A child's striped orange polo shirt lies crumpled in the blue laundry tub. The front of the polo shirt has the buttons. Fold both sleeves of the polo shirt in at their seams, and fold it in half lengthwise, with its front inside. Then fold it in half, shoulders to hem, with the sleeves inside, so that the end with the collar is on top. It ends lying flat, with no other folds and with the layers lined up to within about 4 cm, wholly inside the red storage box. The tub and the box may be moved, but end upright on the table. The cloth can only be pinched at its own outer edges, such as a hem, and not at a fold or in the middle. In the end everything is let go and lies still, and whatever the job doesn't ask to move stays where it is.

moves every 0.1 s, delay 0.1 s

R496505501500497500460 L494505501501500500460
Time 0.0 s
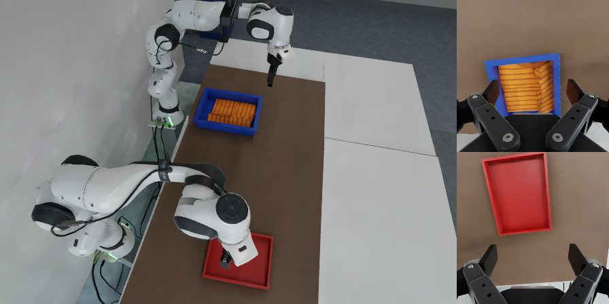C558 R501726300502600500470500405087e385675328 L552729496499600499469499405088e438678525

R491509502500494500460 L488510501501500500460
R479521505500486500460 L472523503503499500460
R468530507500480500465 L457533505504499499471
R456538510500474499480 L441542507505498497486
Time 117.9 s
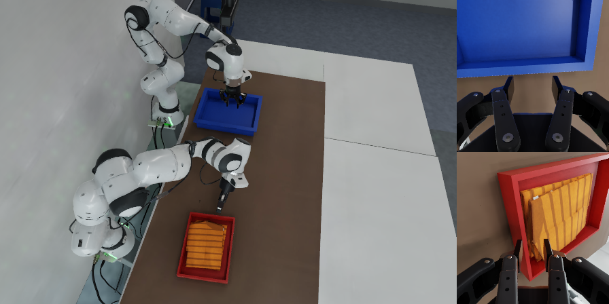C558 R488793359472582450479444420029e410687342 L506768491500600500596500474053e405676552

R446439522537499479500
R444446516534499478500
R452463508526500482500
R461476503520500486500
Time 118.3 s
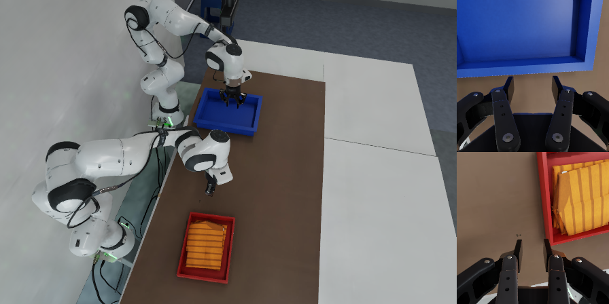C558 R479773371490599486472484405029e379675340 L506768491500600500596500474053e405676552

R473491500512500492500
R482500500507500496500
R488505500504500499500
R491506501504500500500
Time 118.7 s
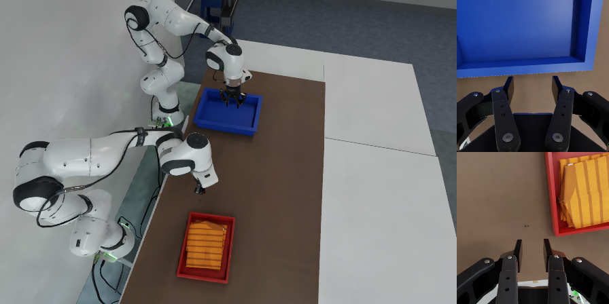C558 R473768371500600497471497404029e360674341 L506768491500600500596500474053e405676552

R491504501504500500500
R492504501504500500500
R492502500
R493500499
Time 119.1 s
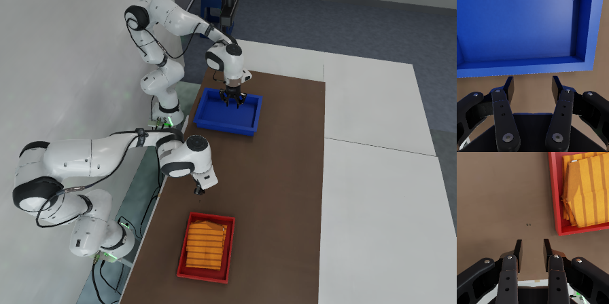C558 R472770372499600500471499404029e360674341 L506768491500600500596500474053e405676552

R495498498
R497497498
R498497499
hold
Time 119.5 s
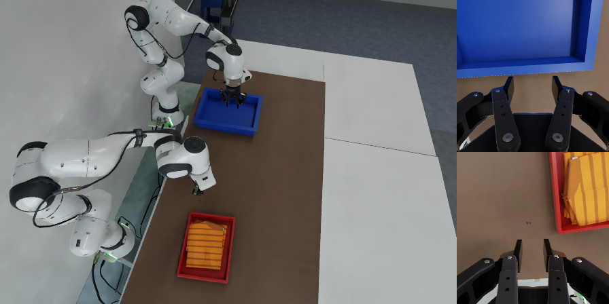C558 R470769372500600500471500404029e358674341 L506768491500600500596500474053e405676552

hold
R501501500
R502502500
R502502500
R502501500
R502501501
R502501501
R502501501
R502501501
R502501501
R502501501
R502501501
R502501501
R502500501
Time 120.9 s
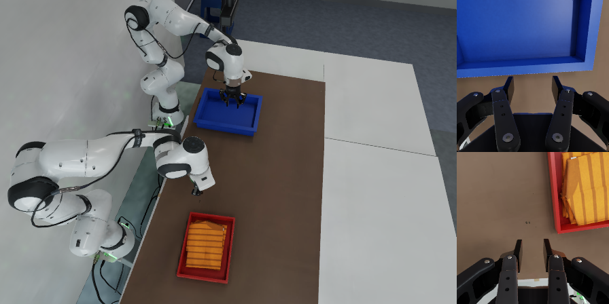C558 R470769371500600500470500404029e357674341 L506768491500600500596500474053e405676552

R502500501
R502499501
R502499501
hold
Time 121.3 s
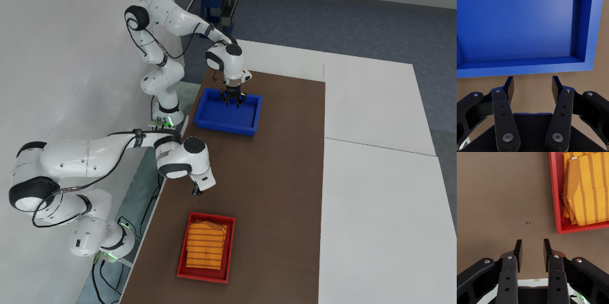C558 R470769371500600501471501404029e358674341 L506768491500600500596500474053e405676552

done
